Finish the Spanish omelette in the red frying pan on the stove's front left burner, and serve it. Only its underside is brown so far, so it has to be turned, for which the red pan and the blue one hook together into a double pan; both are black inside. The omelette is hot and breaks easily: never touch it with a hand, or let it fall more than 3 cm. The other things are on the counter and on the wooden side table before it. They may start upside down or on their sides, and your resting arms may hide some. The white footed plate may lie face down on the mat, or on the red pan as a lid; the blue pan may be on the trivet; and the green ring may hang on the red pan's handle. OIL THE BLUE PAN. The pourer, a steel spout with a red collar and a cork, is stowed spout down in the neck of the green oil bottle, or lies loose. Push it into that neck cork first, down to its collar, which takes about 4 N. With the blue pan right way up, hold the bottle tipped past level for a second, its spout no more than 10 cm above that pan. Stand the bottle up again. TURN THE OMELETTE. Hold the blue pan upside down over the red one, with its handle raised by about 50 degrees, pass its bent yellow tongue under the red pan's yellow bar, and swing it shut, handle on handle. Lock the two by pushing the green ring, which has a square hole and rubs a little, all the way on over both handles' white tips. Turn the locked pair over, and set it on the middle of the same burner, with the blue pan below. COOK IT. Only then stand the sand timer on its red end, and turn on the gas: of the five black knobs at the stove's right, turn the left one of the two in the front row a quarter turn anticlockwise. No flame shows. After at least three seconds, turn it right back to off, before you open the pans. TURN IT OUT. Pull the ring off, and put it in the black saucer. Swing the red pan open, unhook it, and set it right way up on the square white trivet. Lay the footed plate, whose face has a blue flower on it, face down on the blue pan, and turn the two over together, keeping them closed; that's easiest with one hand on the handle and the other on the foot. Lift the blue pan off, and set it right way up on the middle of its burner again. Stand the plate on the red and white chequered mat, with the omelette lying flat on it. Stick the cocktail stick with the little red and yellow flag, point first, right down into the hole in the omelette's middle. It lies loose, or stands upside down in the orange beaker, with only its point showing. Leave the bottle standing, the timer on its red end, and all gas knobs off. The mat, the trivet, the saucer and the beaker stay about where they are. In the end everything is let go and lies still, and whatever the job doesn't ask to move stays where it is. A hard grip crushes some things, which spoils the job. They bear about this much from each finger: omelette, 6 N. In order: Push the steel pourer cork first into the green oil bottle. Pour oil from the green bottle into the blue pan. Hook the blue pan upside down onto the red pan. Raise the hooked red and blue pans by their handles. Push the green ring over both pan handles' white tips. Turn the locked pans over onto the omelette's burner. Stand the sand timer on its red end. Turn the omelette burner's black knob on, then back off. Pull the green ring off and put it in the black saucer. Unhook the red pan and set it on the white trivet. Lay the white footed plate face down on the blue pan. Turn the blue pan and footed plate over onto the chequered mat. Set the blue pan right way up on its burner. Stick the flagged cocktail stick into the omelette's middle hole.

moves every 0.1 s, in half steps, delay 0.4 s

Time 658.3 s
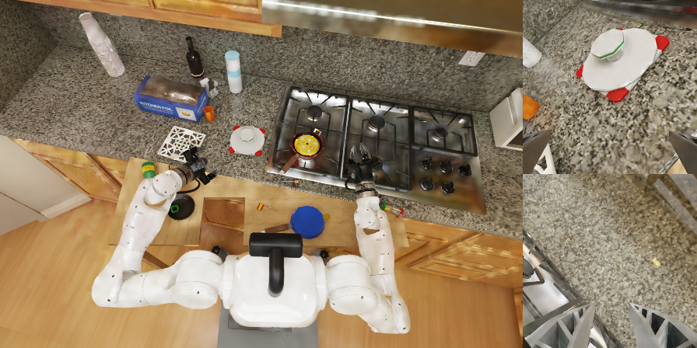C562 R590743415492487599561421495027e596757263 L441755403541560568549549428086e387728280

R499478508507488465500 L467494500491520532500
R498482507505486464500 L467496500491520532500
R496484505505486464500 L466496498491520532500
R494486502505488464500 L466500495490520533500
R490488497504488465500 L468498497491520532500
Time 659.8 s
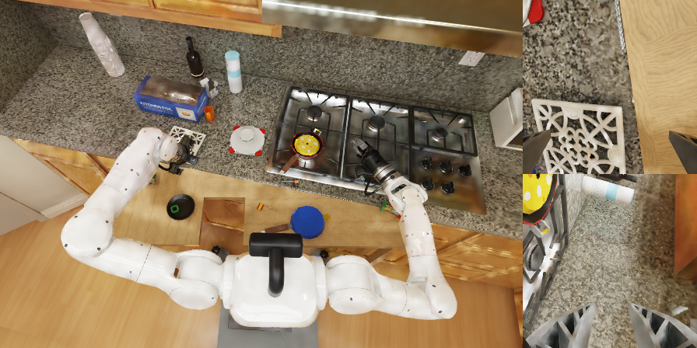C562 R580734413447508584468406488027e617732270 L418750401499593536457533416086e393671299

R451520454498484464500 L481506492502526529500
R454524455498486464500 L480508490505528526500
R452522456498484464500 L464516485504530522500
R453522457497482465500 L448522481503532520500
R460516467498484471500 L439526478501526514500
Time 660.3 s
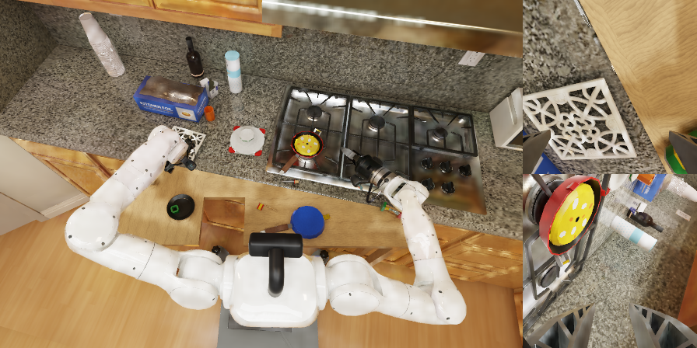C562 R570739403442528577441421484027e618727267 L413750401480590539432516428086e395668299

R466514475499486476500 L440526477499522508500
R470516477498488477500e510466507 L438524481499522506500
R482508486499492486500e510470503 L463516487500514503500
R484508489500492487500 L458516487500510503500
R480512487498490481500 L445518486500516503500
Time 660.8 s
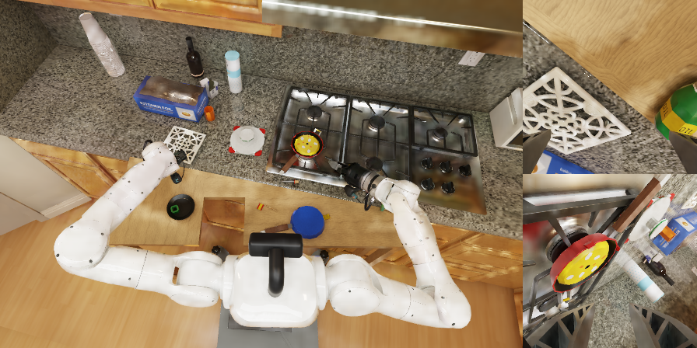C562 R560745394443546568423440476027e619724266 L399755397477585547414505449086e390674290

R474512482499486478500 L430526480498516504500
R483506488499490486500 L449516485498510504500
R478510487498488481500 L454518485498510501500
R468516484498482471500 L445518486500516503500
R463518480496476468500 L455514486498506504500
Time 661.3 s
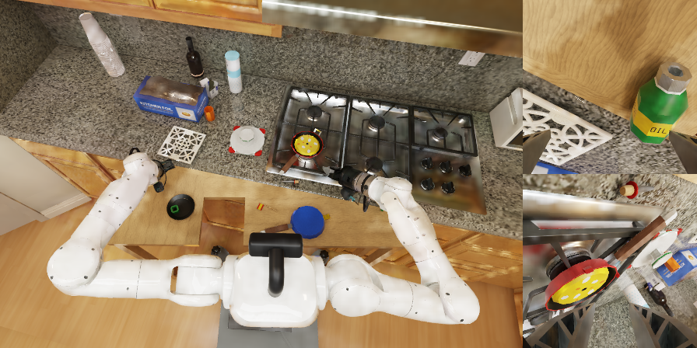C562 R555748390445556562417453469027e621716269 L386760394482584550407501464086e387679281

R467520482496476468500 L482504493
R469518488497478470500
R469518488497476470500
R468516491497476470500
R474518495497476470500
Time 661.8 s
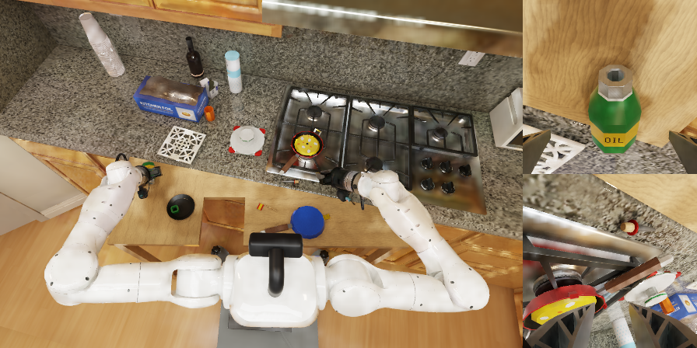C562 R548752386451570552414473456027e623704278 L377763391484585550404499471086e387678278

R474516499496476471500
R477514502496476471500
R478514504496476471500
R480514507496476471500
R480512507496474471500e431426559
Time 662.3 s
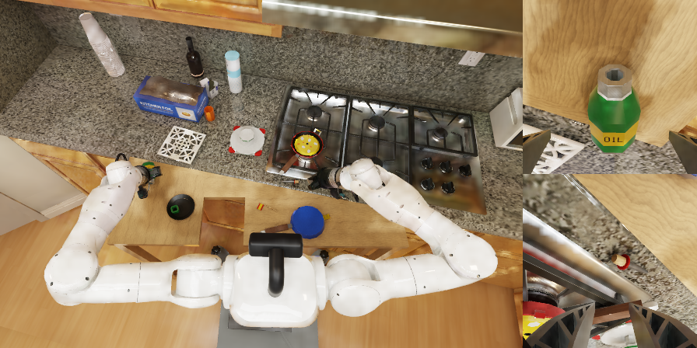C562 R540757384462584540422495437027e618683293 L377763391484585551404499471086e387678278

R480512507496474471500e422424553
R484512512497476472500
R481512512497476472500
R480512510496474471500e407450542
R477510510494474472500e395448536
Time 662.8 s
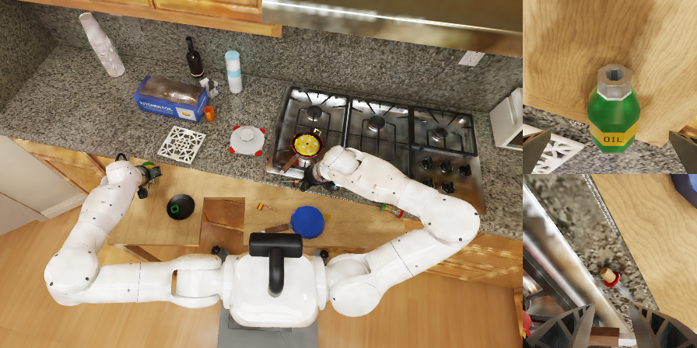C562 R534761384478593528440510420027e602665309 L377763391484585551404499471086e387678277

R484510512497476472500
R484510512498476474500
R488506507498486484500e430478510
R488504507498490487500e430476503
R493504508498488484500
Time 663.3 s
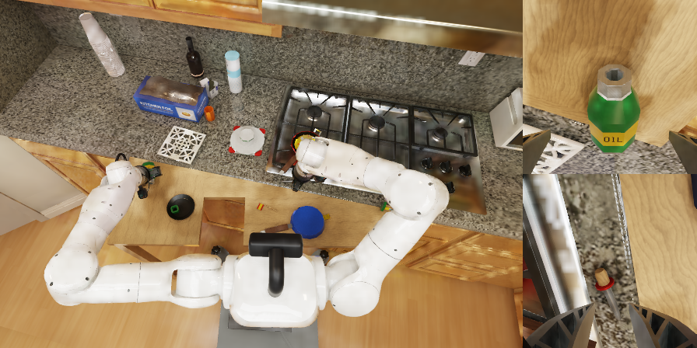C562 R528764386498598521465519408027e580654319 L377763391484585551404499471086e387678277

R489504508499486486500
R492504506499488488500
R491504504499488488500e443492500
R488506504498488487500e433492497
R492502506499490488500
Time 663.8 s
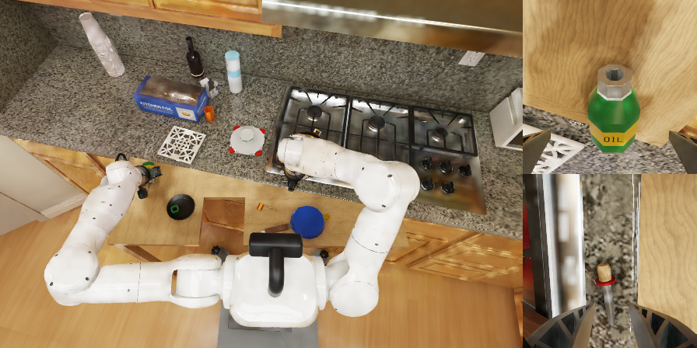C562 R525766387510598519481521404027e563650323 L377763391484585551404499471086e387678277

R496500508501494494500
R498500504
hold
hold
hold
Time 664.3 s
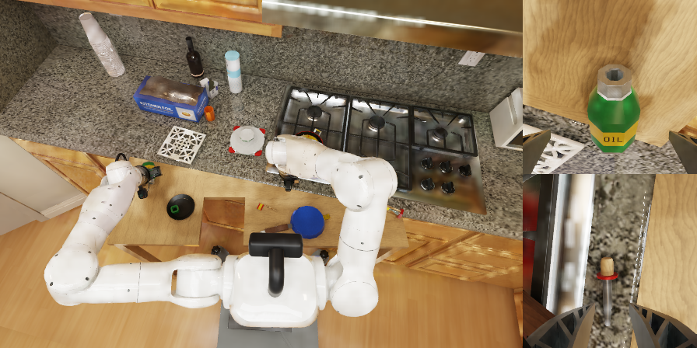C562 R523768387517597519492520402027e553650324 L377763391484585551404499471086e387679278

R503524508 L493524518
R507542512 L487542530500502500500
R509538508500500503500 L488540524
R503526508 L488528521
R504520505e490506507 L490528520
R501518502e486504505 L491528514
R504512505 L492520513
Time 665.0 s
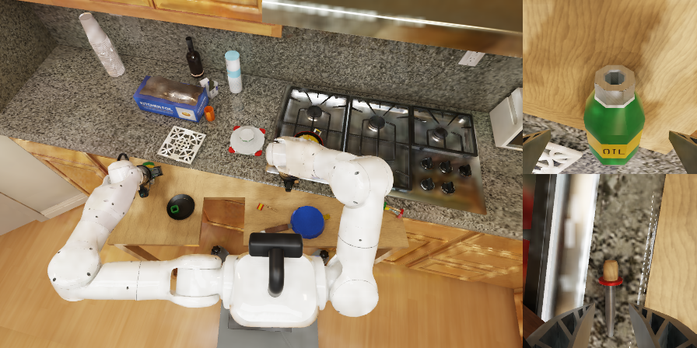C562 R524774389516597519493521402027e552652327 L375769395484585551404499472086e385684281

R502510503 L493514510
R502510503 L496512508
R502510503 L496514508
R501508502 L496514508
R501508502 L495514506
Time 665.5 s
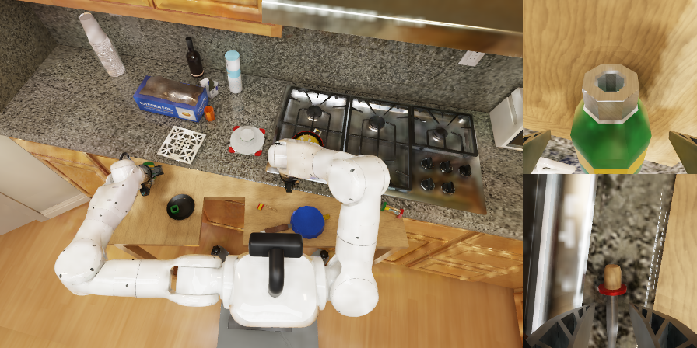C562 R525778390516597519492520402027e551654329 L374775399484585551404499472086e383692285

R501508502 L496510505
R501504502500500500492 L498506501498502501492
R500500503500500500492 L498502501498502501492
R500500500500500500485 L498502501500500500484
R500500500500500500487 L498502501500500500484e501492504
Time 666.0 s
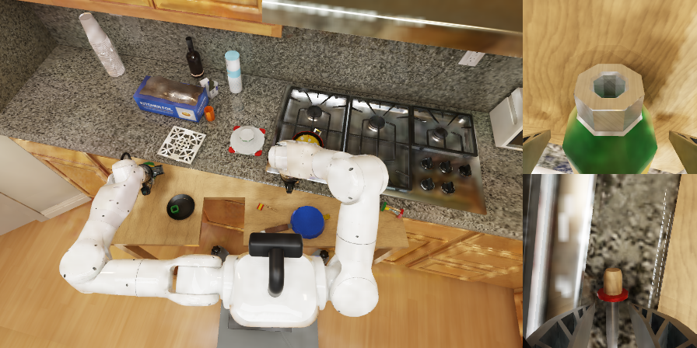C562 R525780390516597519492520402027e551655330 L373778401484585551404499472086e383697286

R500502500500500500490 L499502498500500500484
R500502500500500500493 L500502500500500500484
R500500500500500500493 L502502499500500500484
R500500500500500500495 L500500500500500500484
L500498500500500500484
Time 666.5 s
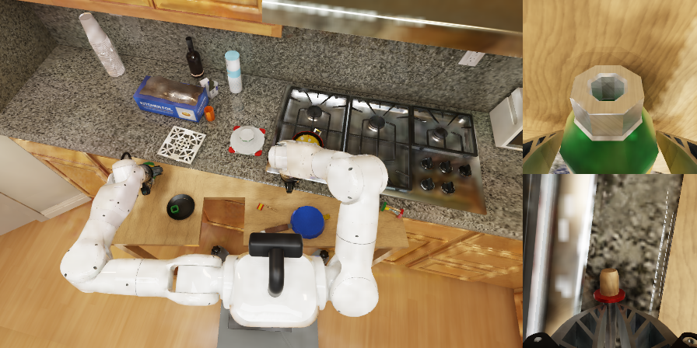C562 R525780391516597519492521402008e551655330 L373778401484585551404499472062e383698286

L501498502500500500492
L500498503500500500492
L498500501500500500492
hold
hold
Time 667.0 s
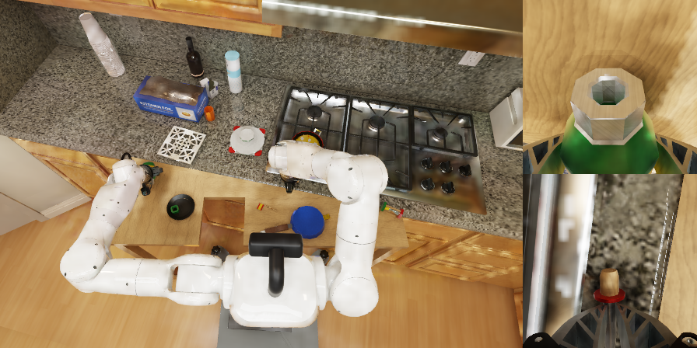C562 R525780391516597519492521402008e551655330 L373778401485585550404499473050e383697286

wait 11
L500470500
L500440500
L499444506
L508448504503498498490
L514440499501496494490e510450497
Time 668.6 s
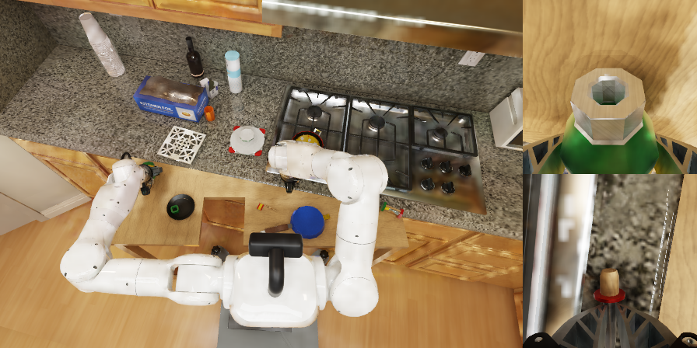C562 R525780391516597519492521402008e551655330 L373777400485586549404499472050e383695286

L510430503502496496490e513442500
L530464503502488486490
L551492502504480475490
L560502503507478472490
L560502503507478472490
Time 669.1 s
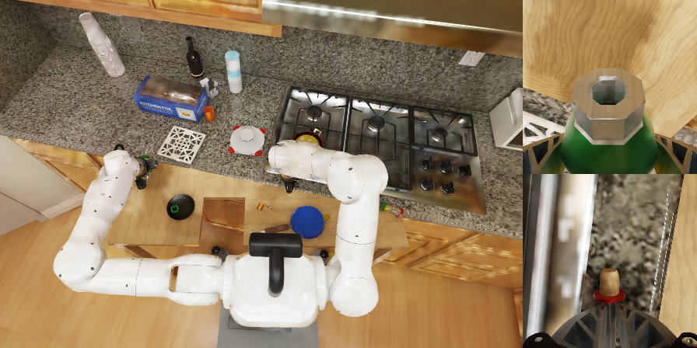C562 R525780391516597519492521402008e551655330 L374761401486585551405502470050e384688285

L559504499504478472490
L560504500504478472490e501496494
L558504501504478472490
L557504500503480470490
R502486486 L560502500503480470490
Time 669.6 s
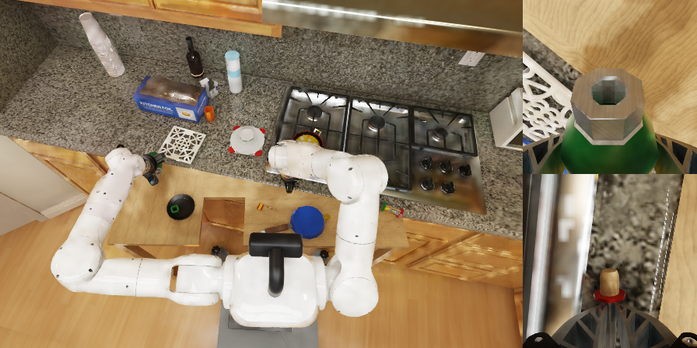C562 R525780391516597519492521402008e551655330 L388760402497585553417527452050e385685284

R504472475 L560504500501478472490
R505452466 L560504500500478470490
R505440464 L559504499500480470490
R502458476 L536502498500488483490
R492456486505502506493 L537502500500490483490
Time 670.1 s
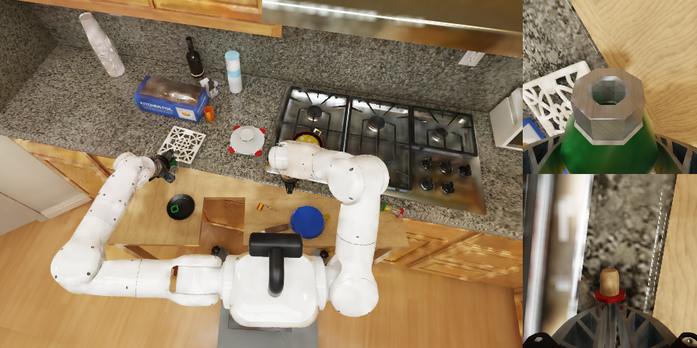C562 R525777388516597519492521402008e552653328 L403761402508583556439548437050e384686284

R485440486510506513493 L547500503499484476490
R488448494510504510493e518470457 L540500500498488481490
R480474503512504516493e523484470 L542502499497486480490
R470482513519508526493 L554500502497480472490
R462482513521510532493 L564500502497480470490
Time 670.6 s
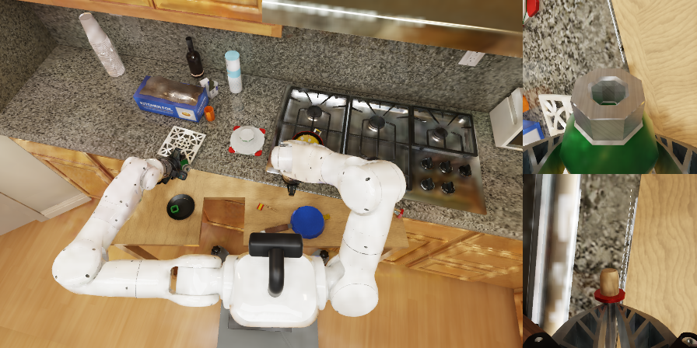C562 R525764383512597522489523403008e557646319 L415762403517580557461559429050e384690284

R460484510520508530493 L564500502497482470490
R462484509518508531493 L561500502496482468490
R460482510518508531493 L562502499493482468490
R461482511517508532493 L560502500493482470490
R460484510517506532493 L563500501493482470490
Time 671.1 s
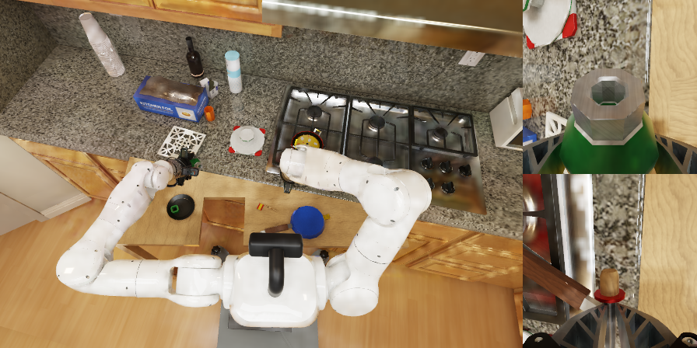C562 R517759386492592538475535410008e567643312 L428762403526577559489563423050e383696285

R462486509515506534493 L564498502493482468490
R463486507513506535493 L562498503493482468490
R466486511513506535493 L561500502490482470490
R463486510513506535493 L563500501489484468490
R463488510511504534493 L564496502490484467490
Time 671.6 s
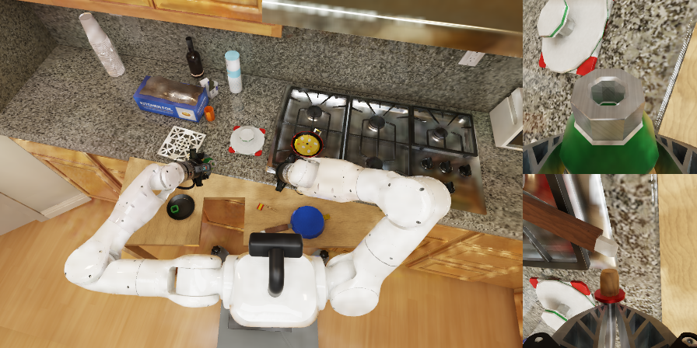C562 R506753390469578554458539418008e578647312 L443763403537572559521555419050e383705288

R463486510511502534493 L560500500489484468490
R464486512512502536493 L563502498487486470490
R464488512510502537493 L560500500487486470490
R464488512507500537493 L561498502486486468490
R465484516509500536493 L560500500486486468490
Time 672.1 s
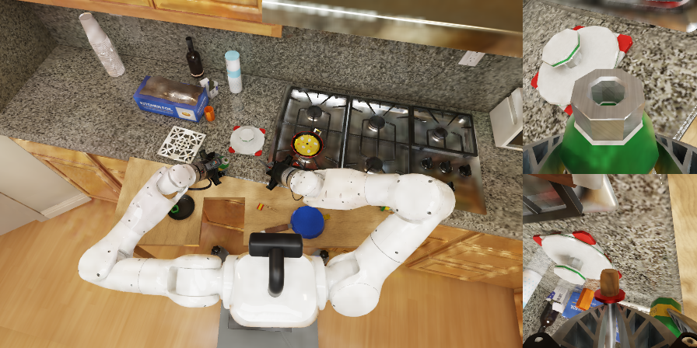C562 R496749395449557564442532425008e586656318 L459764404548565559548537420050e385718291

R464480519510500537493 L560504500486486471490
R463482517509498538493 L557508500486486471490
R466484515508496534493 L539524499493492480490
R472486516507496530493 L516538498497498492490
R478488514505498524493 L506538498
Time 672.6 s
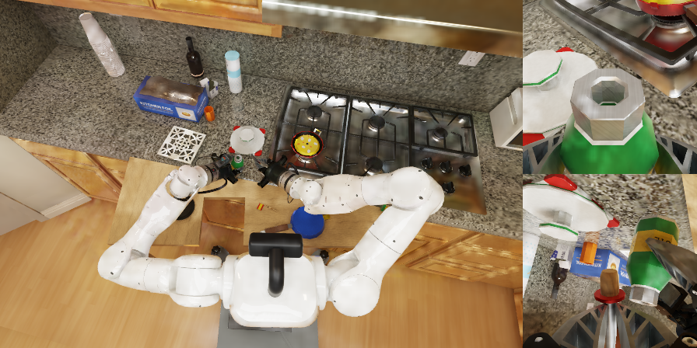C562 R486745398434531568433517428008e588668327 L474765404557558558566510426050e390733294

R480494513506500521493 L505530496
R478496511507498522493 L503524498e496492498
R484500509505498516493e499544516 L503518498e494490499
R494504509502500506493e505530506 L502506499
R499506506 L500504497
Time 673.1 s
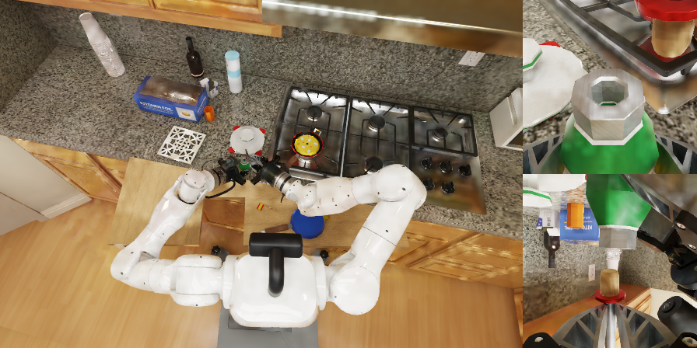C562 R479742401427508568432503426008e587681335 L479772404560555558569501428050e394740294

R501510504 L500504497
R500510503 L500504497
R500512503 L500504497
R500508503 L500504497
L502504499
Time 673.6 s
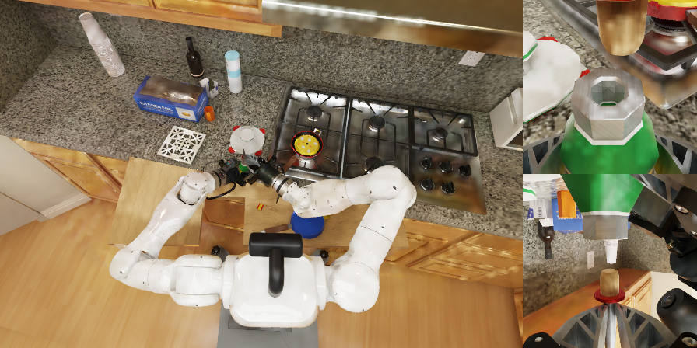C562 R477744402426502567433499426008e585688338 L479773404560554558569501428050e393739294

hold
hold
hold
hold
hold
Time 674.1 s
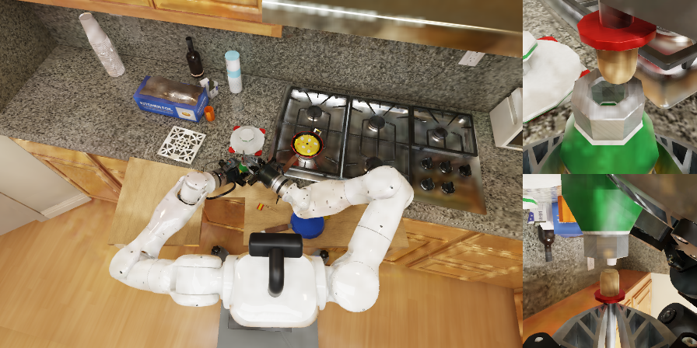C562 R477746402426502567433499426008e585690339 L479773404560555558569501428050e393739294

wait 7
R500506503
R498512507500500503493
R498516504
R500516500
R499516498
R500520497
R500520497
R502520499
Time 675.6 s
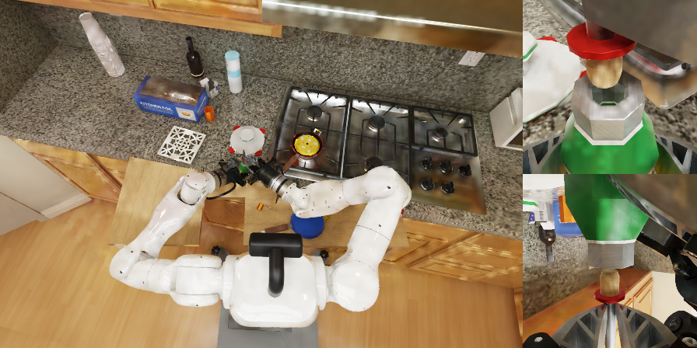C562 R477748403426501567433498426008e584692340 L479773404560554558569501428050e393739294

R500516500
R502522499
R502526499 L502502496
R503526500 L502502496
R502516499
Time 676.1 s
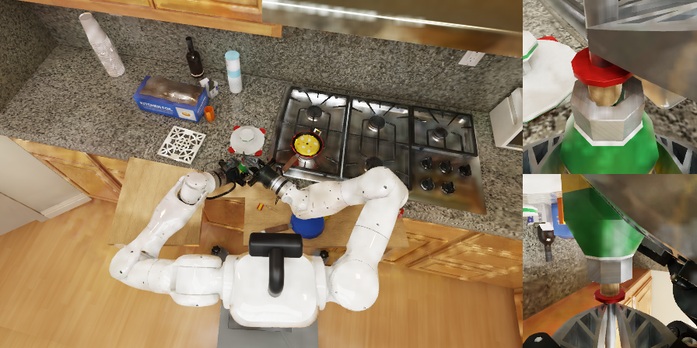C562 R477750403426500567433498426008e583694341 L479774405560555559569501428050e393739294

R502510499
R502510499
R502510499
R502510499
R502508499
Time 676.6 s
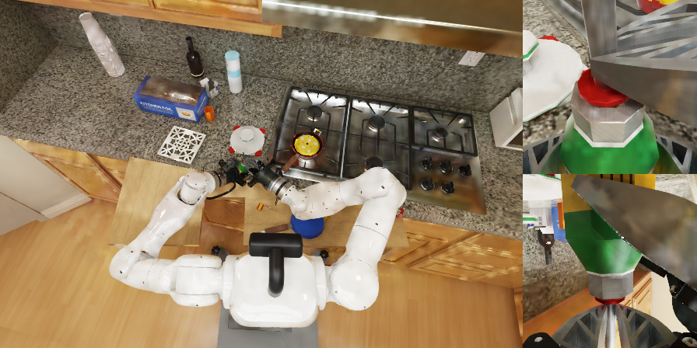C562 R476752403426500567433498426008e582695341 L479774405560555559569501428050e393739294

R502506499
R502506499
R502506499
R502504499
R502504499
R502504499
R502504499
R502504499
R502504499
R502504499
hold
R502500499
R502500499499500498527
R502502499499500498527
R500494500500500500519
R497488500
R496488501
R496490498
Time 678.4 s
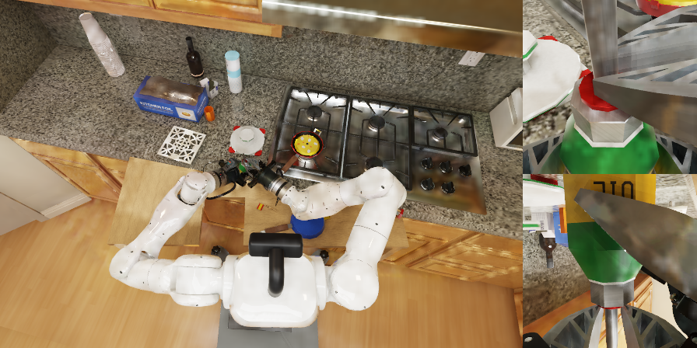C562 R477755403426503567433499426031e582695341 L479774404560555558569501428050e393739294

R497492500
R498496501
hold
R523498480 L500500500499498498535
R546498461 L500500500499498498535
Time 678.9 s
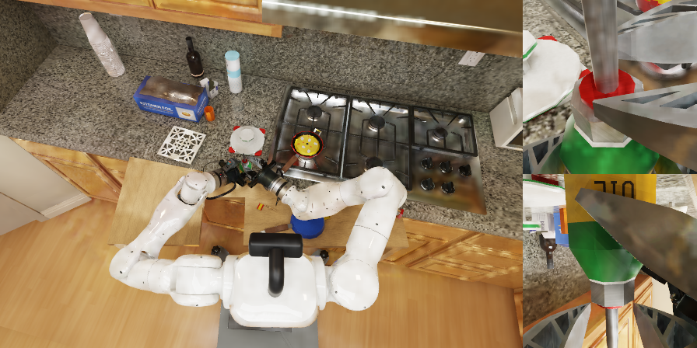C562 R477754403426502567433499426034e583695341 L479774404560555558569501428050e393739294

R535504467 L499492506502500499524
R521498474491500492500 L499490506503500500506
R522488473484502482500 L498492507
R514490479489500488500e528464471 L498494504
R500494487e514494489 L500496503
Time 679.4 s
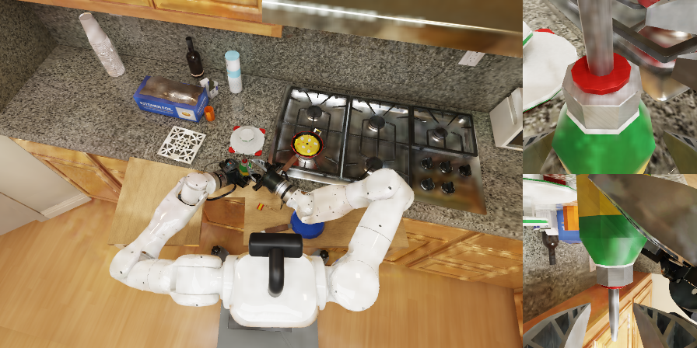C562 R483753398426502567433499426034e587692338 L480775403560555557569500428082e393740294

R500504497
R498502497
hold
hold
R499500498492502489540 L481484482
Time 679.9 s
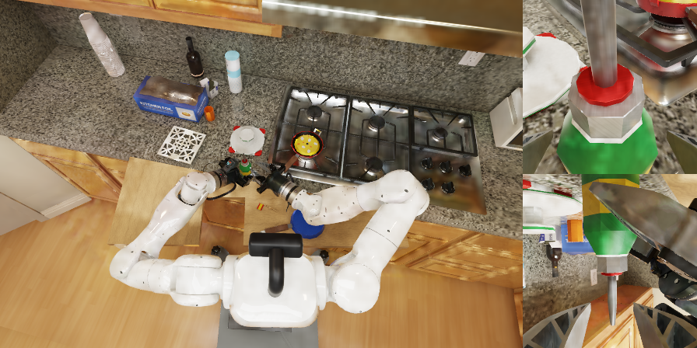C562 R486751395427512567432498427034e592685333 L479774404560555558569501428083e393738293

R497496500482504479540 L464466465
R493482498486502485536 L470472470
R495494496490500487517 L483480460502502499500e469434466
R499514498485502484506 L483480443500506497500e464400455
R497510500485502484500 L482480436500506500500
R493516498488502484500 L501494432502510499492
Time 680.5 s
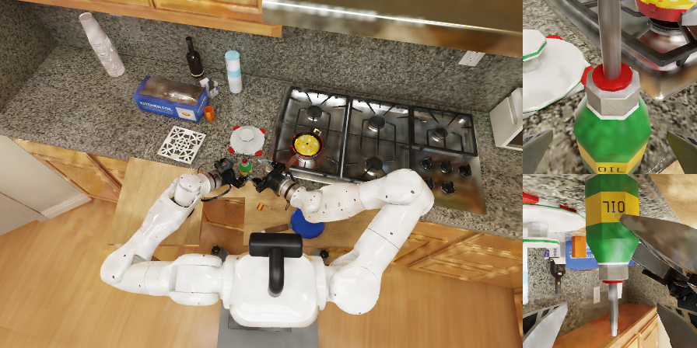C562 R485751395430525567431499428078e592680331 L474769400560555558569501428083e389732288

R494526499487502482500 L517504425500512497492
R497532500485502484500 L519506426499512496484
R499514506493502490500 L515502454500508497484
R499512506494500492500 L515504454500508497484
R501518504493502490500 L520504440502510496486
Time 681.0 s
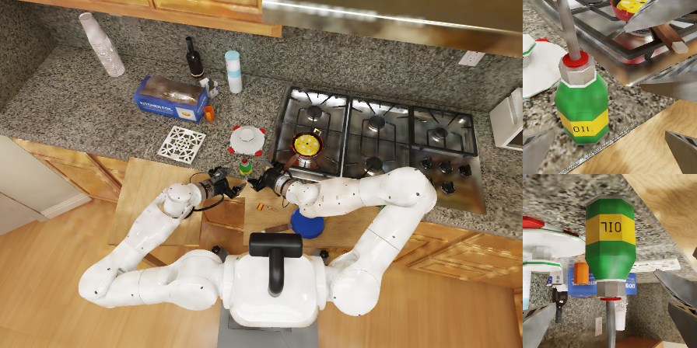C562 R485757394437545563429500430084e590674330 L472766384565553555564500424076e385723276

R499518506493502490500 L525506429501512494491
R500510503495502494500 L517504452500508497500
R501500504 L519504456500508497500
L529504441504512495500
L533506430502516493500
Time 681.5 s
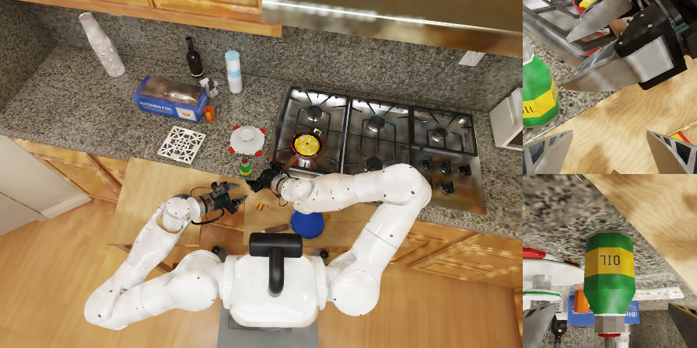C562 R485762394443556560428501430084e586672331 L477767369571550549557499418051e389729262

L521506454499510496500
L526506461500510497500
L539506449504514495500
L549508436501518492500
L532506459499512496500
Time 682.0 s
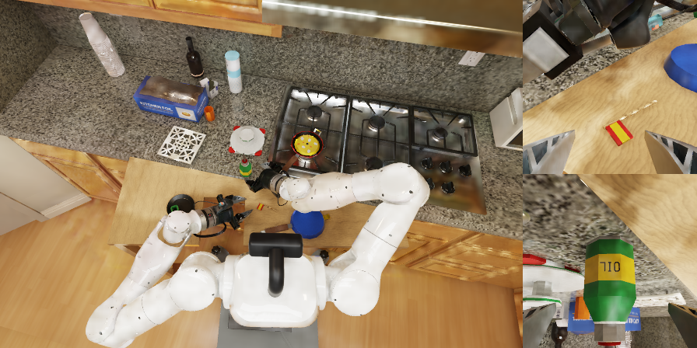C562 R485762394443556560428501431084e585671332 L482768357577546543549499413051e393729253

L536506468501512494500
L547508465502514493500
L545508467502514493500
L537506473502512496500
L522504483500506497500
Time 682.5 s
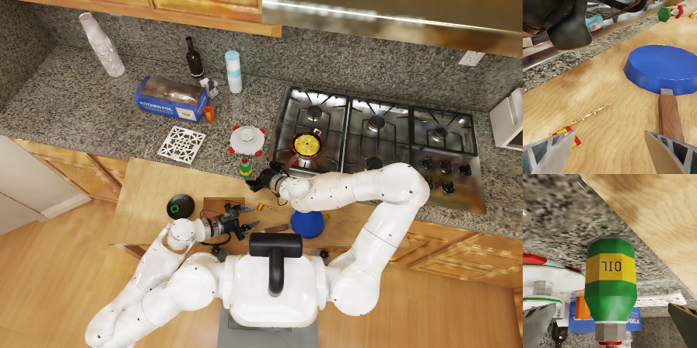C562 R485762394444556560428501431084e585671332 L492769346584542535538500408051e393728250

L520502487500506497500e502508506
L522502486502506496500
L518502487500506497500
L513504490
L514502492500504497500
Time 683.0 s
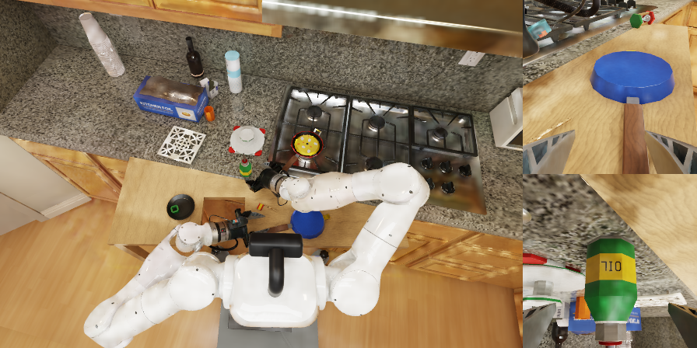C562 R485762394444556560428501431084e585671332 L500770340588538528530500405051e392728254

L514502489
L511504492502504499500
L511502492
L506502495
L503502498
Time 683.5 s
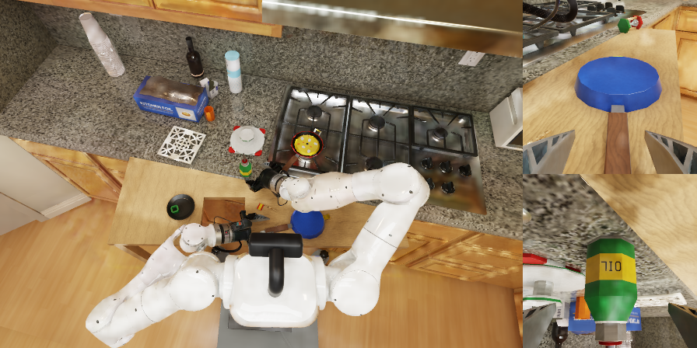C562 R485762394444556560428501431084e585671332 L504771338590536525527500404051e391729256

hold
hold
hold
R482514519 L511518502
R470526533499500498500 L518532504500502500500
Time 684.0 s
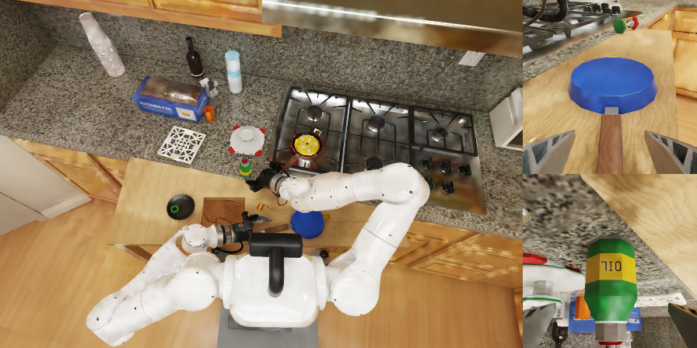C562 R485762394444556560428501431084e584672332 L505771337591535524525500403051e391730258

R474522529 L517530502
R480518527 L512524503
R481518522 L508520501
R484516519 L507516502
R486514515 L507512502
R488512511 L504510502
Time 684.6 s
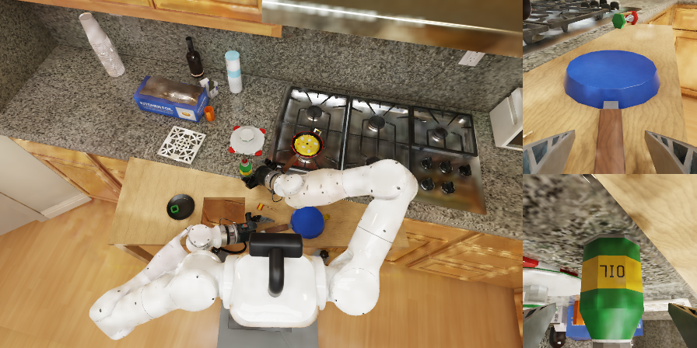C562 R480767400444557560428502431084e579674337 L509776337591535523524501403051e391732261

R490510507 L503510500
R492508509 L503508500
R492510509 L504508502
R492510509 L504508502
R494508505 L501508502
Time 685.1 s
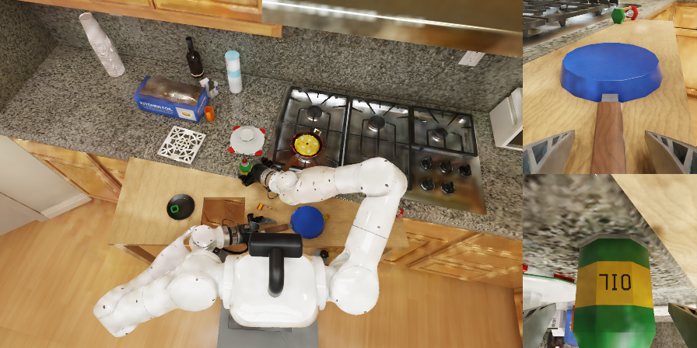C562 R476770404444557560428502431084e575677340 L510779338591535523524501403051e392735263

R497504502497500500460 L501504502500500500460
R499502498497500500460 L500502500500500500460
R499500498500500500460 L500502500500500500463
R499500498500500500460 L500502500499500498479
R499500498500500500460 L500502500499500498479
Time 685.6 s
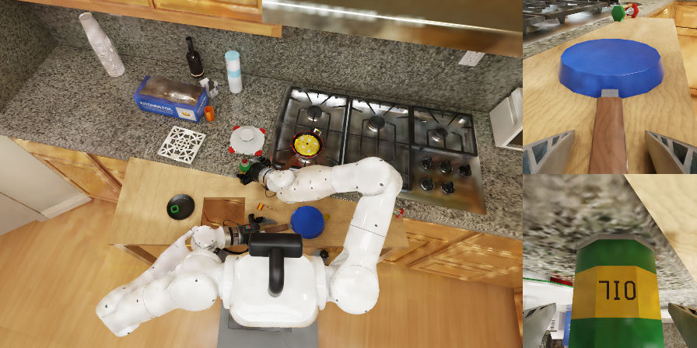C562 R475771406444558560428501431070e573679341 L511781338591535523524501403037e392736263

R499500498500500500460 L499502498500500500479
R499500498500500500460
hold
hold
hold
